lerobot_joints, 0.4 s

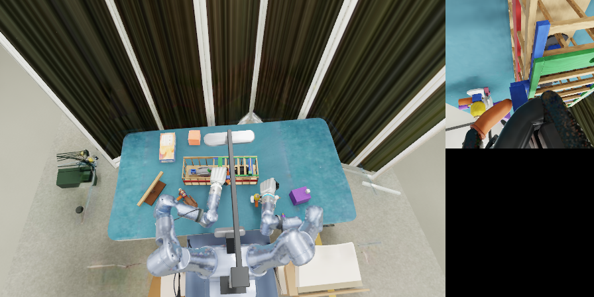R joints 31 -107 35 -130 -25 108 -130, 328 -243 116, -6 -3 -100, 99 11 -6, 65, tips -43 82 127, -59 136 143, -43 77 79, -57 76 66, -73 78 57. L joints -66 -108 -27 -101 21 86 57, 426 -17 132, 12 -66 -74, 98 -6 21, 19, tips 12 96 116, 35 119 140, 30 84 80, 44 81 69, 59 84 56. Camera -103 22 1354, 51 -1 -86, -6 -100 -2
{"right_j1.pos": 31.3, "right_j2.pos": -107.3, "right_j3.pos": 35.0, "right_j4.pos": -130.1, "right_j5.pos": -24.8, "right_j6.pos": 108.3, "right_j7.pos": -130.3, "right_grip.pos": 65, "right_thumb_x.pos": -42.8, "right_thumb_y.pos": 82.4, "right_thumb_z.pos": 126.6, "right_index_x.pos": -58.9, "right_index_y.pos": 136.3, "right_index_z.pos": 142.6, "right_middle_x.pos": -42.7, "right_middle_y.pos": 77.1, "right_middle_z.pos": 78.8, "right_ring_x.pos": -56.9, "right_ring_y.pos": 76.3, "right_ring_z.pos": 66.1, "right_little_x.pos": -72.7, "right_little_y.pos": 78.2, "right_little_z.pos": 56.6, "left_j1.pos": -66.5, "left_j2.pos": -108.0, "left_j3.pos": -26.6, "left_j4.pos": -100.7, "left_j5.pos": 20.6, "left_j6.pos": 86.4, "left_j7.pos": 56.8, "left_grip.pos": 18, "left_thumb_x.pos": 12.0, "left_thumb_y.pos": 96.2, "left_thumb_z.pos": 116.0, "left_index_x.pos": 34.6, "left_index_y.pos": 119.2, "left_index_z.pos": 140.1, "left_middle_x.pos": 30.0, "left_middle_y.pos": 83.6, "left_middle_z.pos": 79.8, "left_ring_x.pos": 44.3, "left_ring_y.pos": 81.3, "left_ring_z.pos": 69.1, "left_little_x.pos": 58.5, "left_little_y.pos": 84.1, "left_little_z.pos": 56.2}

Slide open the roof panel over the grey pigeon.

{"right_j1.pos": 36.8, "right_j2.pos": -116.2, "right_j3.pos": 42.5, "right_j4.pos": -124.7, "right_j5.pos": -22.6, "right_j6.pos": 118.3, "right_j7.pos": -131.1, "right_grip.pos": 71, "right_thumb_x.pos": -42.8, "right_thumb_y.pos": 82.5, "right_thumb_z.pos": 126.5, "right_index_x.pos": -58.9, "right_index_y.pos": 135.8, "right_index_z.pos": 142.6, "right_middle_x.pos": -42.7, "right_middle_y.pos": 77.1, "right_middle_z.pos": 78.8, "right_ring_x.pos": -56.9, "right_ring_y.pos": 76.3, "right_ring_z.pos": 66.1, "right_little_x.pos": -72.6, "right_little_y.pos": 78.2, "right_little_z.pos": 56.6, "left_j1.pos": -71.1, "left_j2.pos": -112.6, "left_j3.pos": -29.7, "left_j4.pos": -96.2, "left_j5.pos": 18.4, "left_j6.pos": 87.5, "left_j7.pos": 58.4, "left_grip.pos": 0, "left_thumb_x.pos": 12.0, "left_thumb_y.pos": 96.1, "left_thumb_z.pos": 116.0, "left_index_x.pos": 34.6, "left_index_y.pos": 119.2, "left_index_z.pos": 140.1, "left_middle_x.pos": 30.0, "left_middle_y.pos": 83.6, "left_middle_z.pos": 79.8, "left_ring_x.pos": 44.3, "left_ring_y.pos": 81.3, "left_ring_z.pos": 69.1, "left_little_x.pos": 58.5, "left_little_y.pos": 84.1, "left_little_z.pos": 56.2}
